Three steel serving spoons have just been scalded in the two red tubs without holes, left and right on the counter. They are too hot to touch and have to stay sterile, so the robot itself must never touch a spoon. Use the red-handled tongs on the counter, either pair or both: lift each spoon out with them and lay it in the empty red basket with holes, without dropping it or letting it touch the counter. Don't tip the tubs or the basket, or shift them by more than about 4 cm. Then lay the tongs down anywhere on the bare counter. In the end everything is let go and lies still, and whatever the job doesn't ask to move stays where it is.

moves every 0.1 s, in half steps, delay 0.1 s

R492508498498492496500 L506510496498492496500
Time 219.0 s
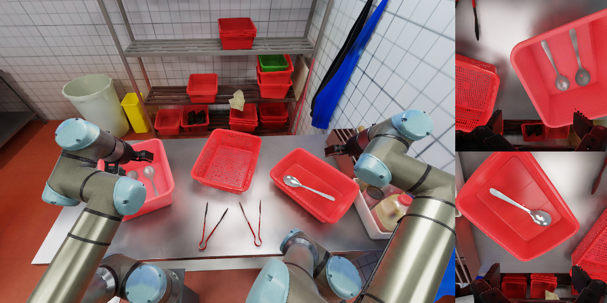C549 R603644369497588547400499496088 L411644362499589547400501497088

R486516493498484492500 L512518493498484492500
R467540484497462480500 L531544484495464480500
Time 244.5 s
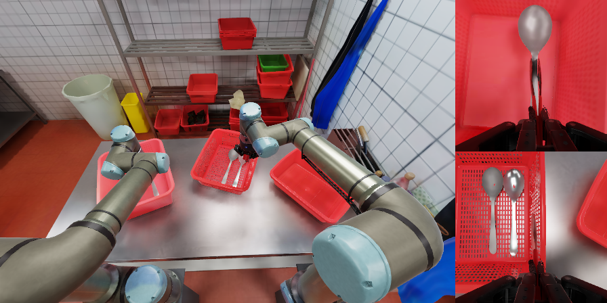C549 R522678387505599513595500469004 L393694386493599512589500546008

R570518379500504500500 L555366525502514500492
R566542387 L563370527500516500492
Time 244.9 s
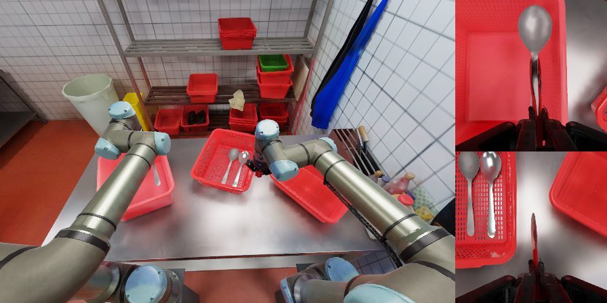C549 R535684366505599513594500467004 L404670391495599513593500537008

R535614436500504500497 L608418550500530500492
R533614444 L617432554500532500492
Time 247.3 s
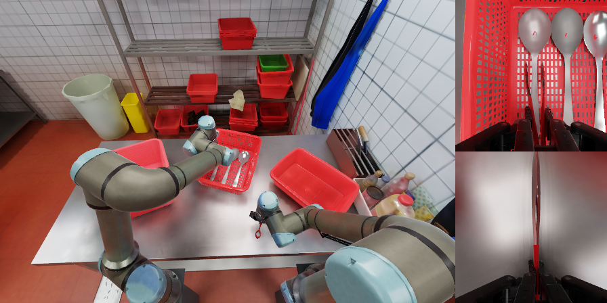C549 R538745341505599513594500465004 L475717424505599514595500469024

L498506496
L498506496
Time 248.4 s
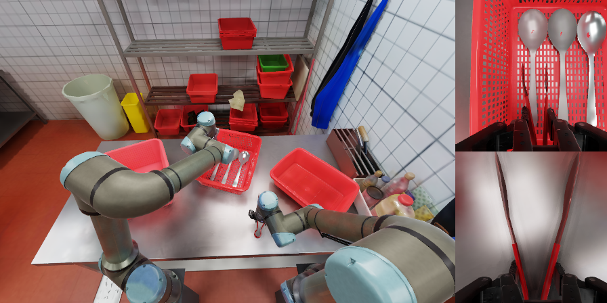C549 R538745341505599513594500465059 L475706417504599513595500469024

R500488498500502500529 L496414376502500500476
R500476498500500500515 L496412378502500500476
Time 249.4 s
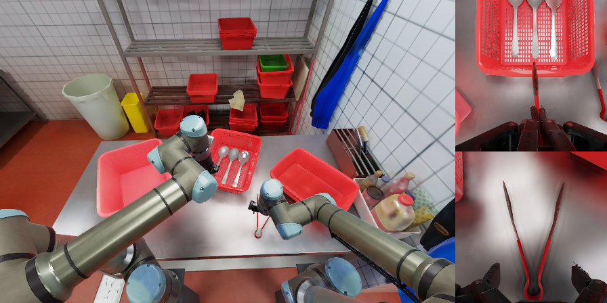C549 R538722341505599513593500464088 L473672360505599514595500469004

L498604428
L498616452
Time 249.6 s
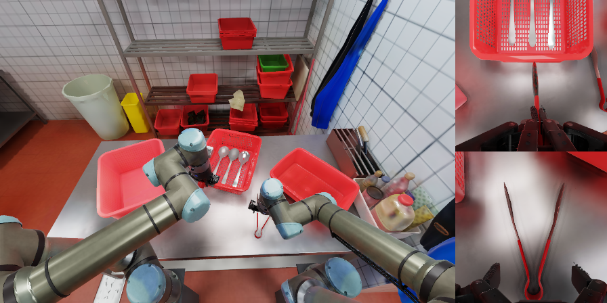C549 R538722341505599513593500464088 L473680352505599514595500469004

L499628478
L499628486
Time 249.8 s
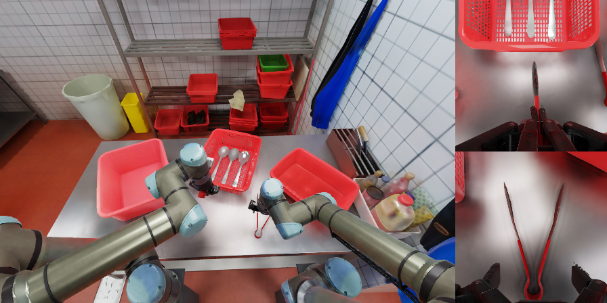C549 R538722341505599513593500464088 L473692349505599514595500469004

L500628494
L498626498
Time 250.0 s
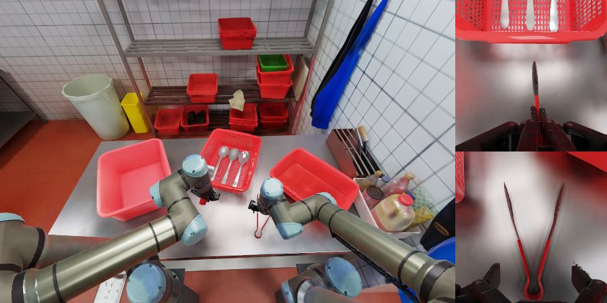C549 R538722341505599513593500464088 L473704348505599514595500469004

L497606488
L493590480
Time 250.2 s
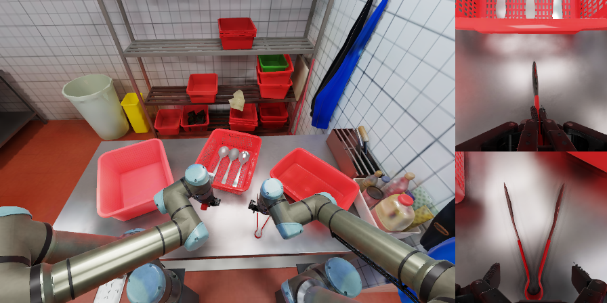C549 R538722341505599513593500464088 L473715348505599514595500469004

L488576463
L484574455
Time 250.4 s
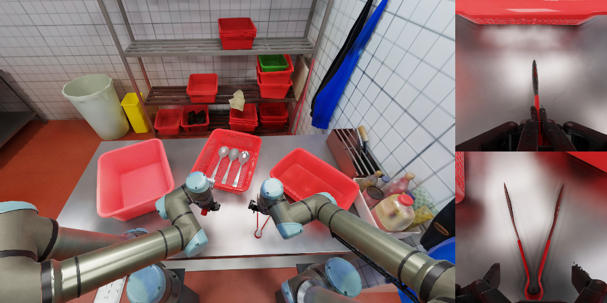C549 R538722341505599513593500464088 L472722345505599514595500469004

L484580453
L488586459
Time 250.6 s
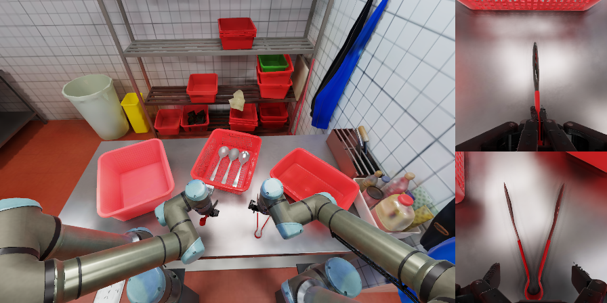C549 R538722341505599513593500464088 L470729341505599514595500469004

L491584474
L493574482
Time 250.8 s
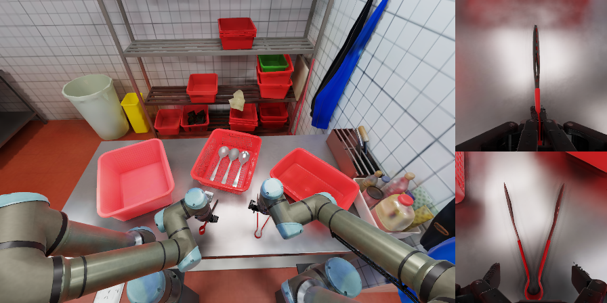C549 R538722341505599513593500464088 L470737338505599514595500469004

L496552492
L498538494
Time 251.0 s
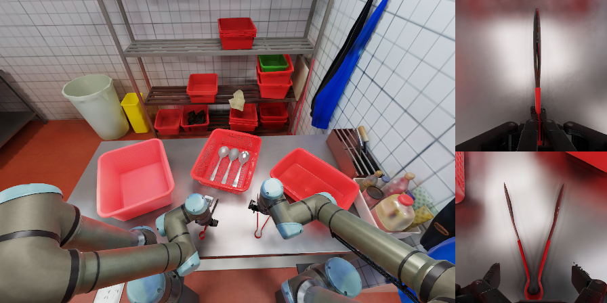C549 R538722341505599513593500464088 L469743337505599514595500469004

L500518498
L498508500
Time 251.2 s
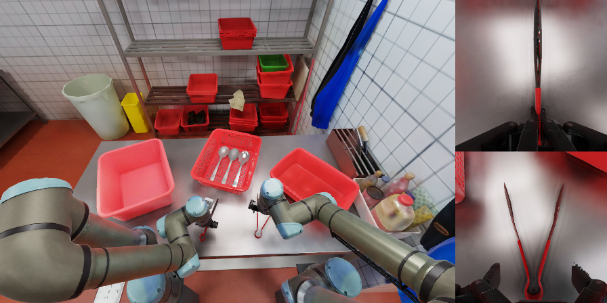C549 R538722341505599513593500464088 L469745336505599514595500469004

hold
hold
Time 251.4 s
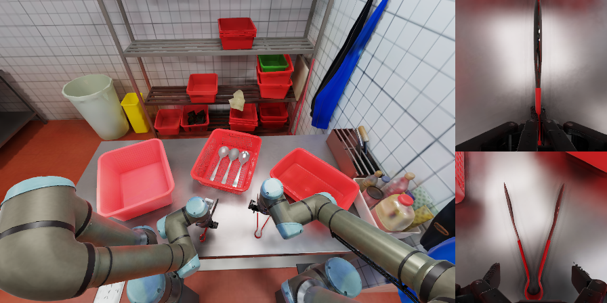C549 R538722341505599513593500464088 L469745337505599514595500469004

hold
hold
L500500500500500500540
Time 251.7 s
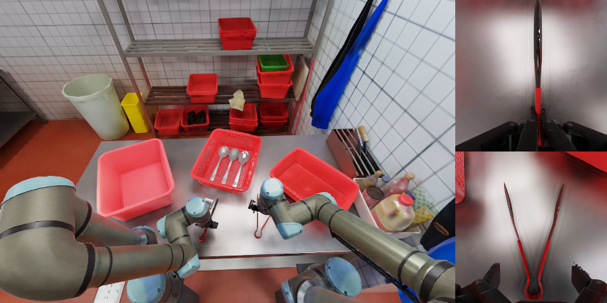C549 R538722341505599513593500464088 L469745337505599514595500469004

L500500500500500500540
L500500500500500500540
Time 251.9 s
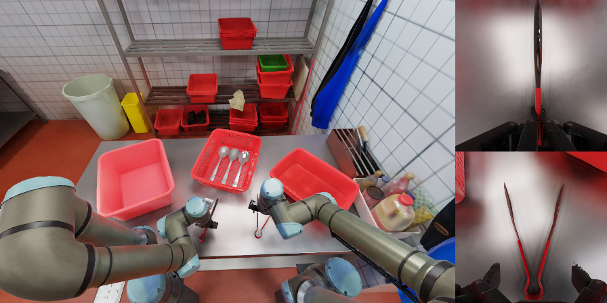C549 R538722341505599513593500464088 L469745337505599514595500469017

L500500500500500500540
L500500500500500500540
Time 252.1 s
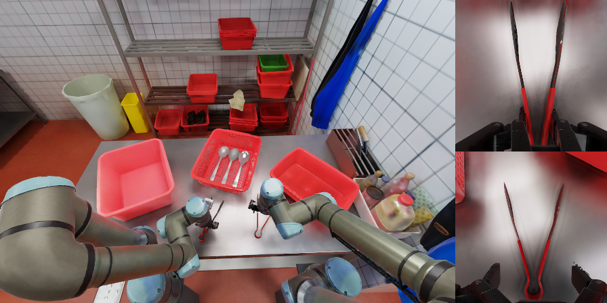C549 R538722341505599513593500464088 L469745337505599514595500469043

L500500500500500500540
L500488500500500500532
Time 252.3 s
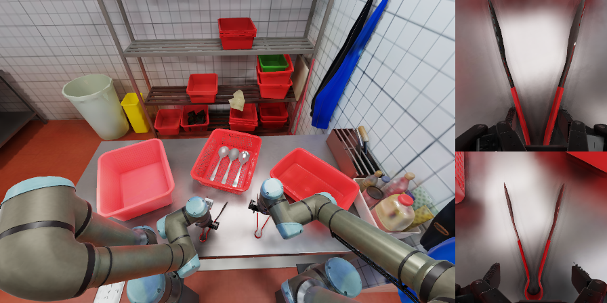C549 R538722341505599513593500464088 L469745337505599514595500469069

L500476500500500500519
L504444500500500500505
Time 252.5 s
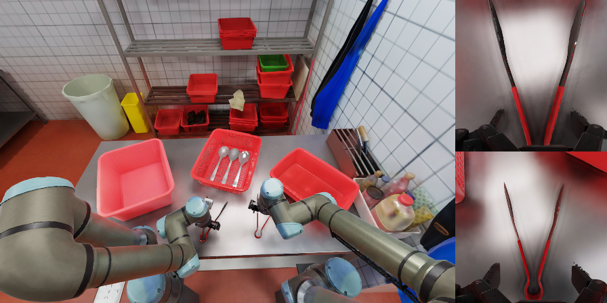C549 R538722341505599513593500464088 L469743336504599513595500469087

L504424502
L506406502
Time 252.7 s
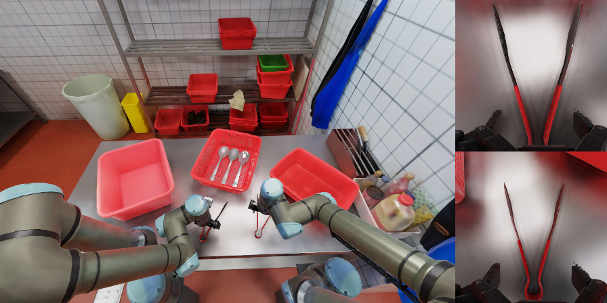C549 R538722341505599513593500464088 L469737336504599513595500469088

L504406502
L504426500
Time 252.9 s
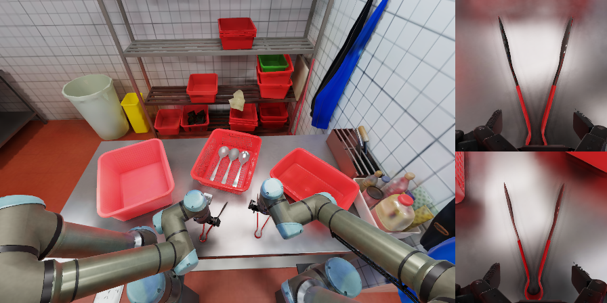C549 R538722341505599513593500464088 L469729336504599513595500469088

L502448500
L502478500
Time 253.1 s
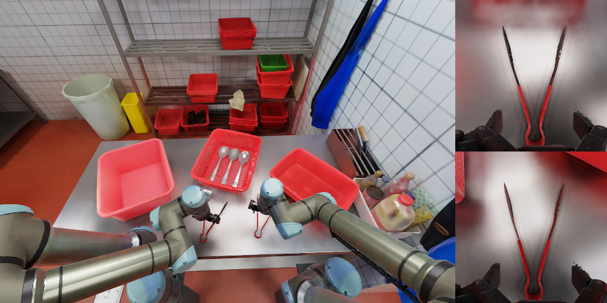C549 R538722341505599513593500464088 L469724336504599513595500469088

L504488502
L504498502
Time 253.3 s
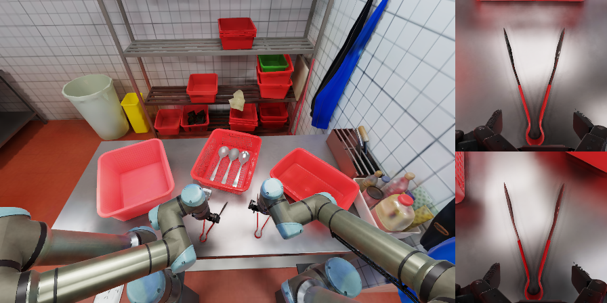C549 R538722341505599513593500464088 L469722336504599513595500469088

L504498502
hold
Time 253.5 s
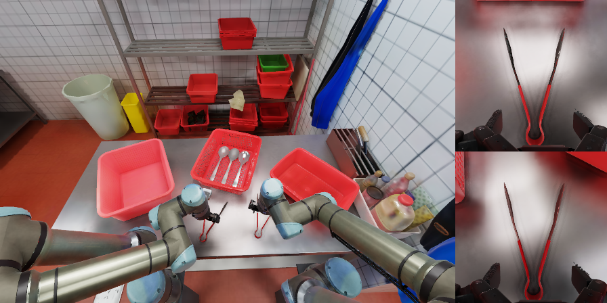C549 R538722341505599513593500464088 L469722336504599513595500469088

hold
hold
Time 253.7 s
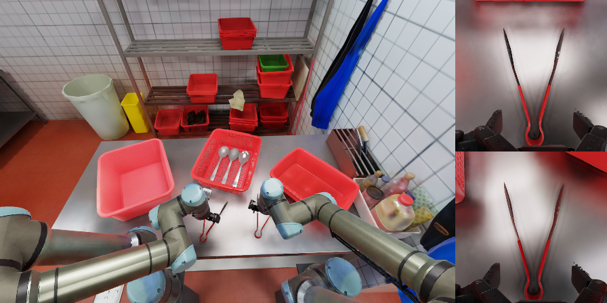C549 R538722341505599513593500464088 L469722336504599513595500469088

hold
hold
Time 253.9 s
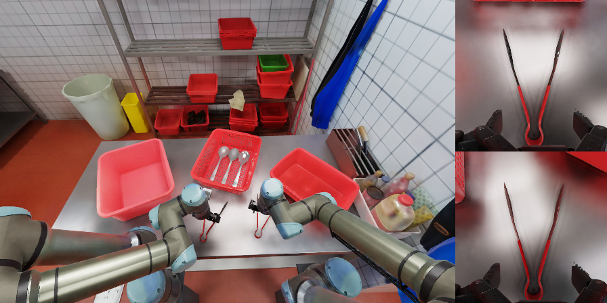C549 R538722341505599513593500464088 L469722336504599513595500469088

hold
hold
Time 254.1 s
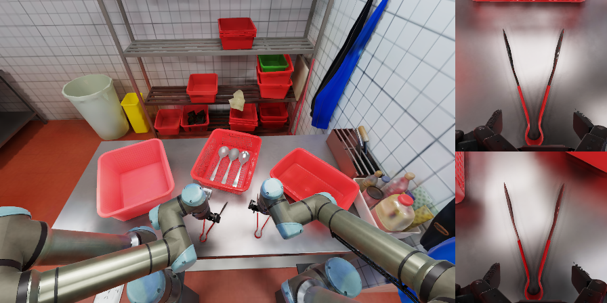C549 R538722341505599513593500464088 L469722336504599513595500469088

hold
hold
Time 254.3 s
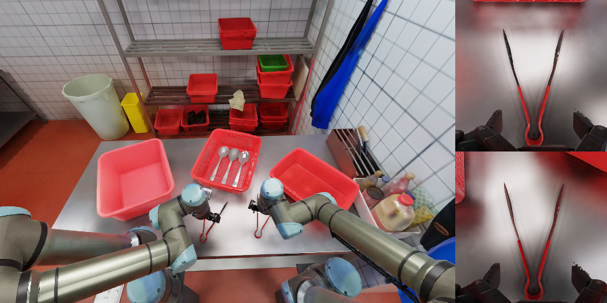C549 R538722341505599513593500464088 L469722336504599513595500469088

hold
hold
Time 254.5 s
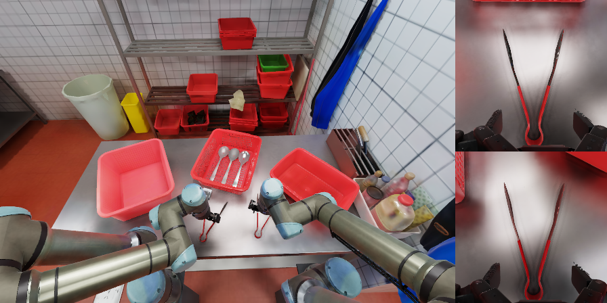C549 R538722341505599513593500464088 L469722336504599513595500469088

done
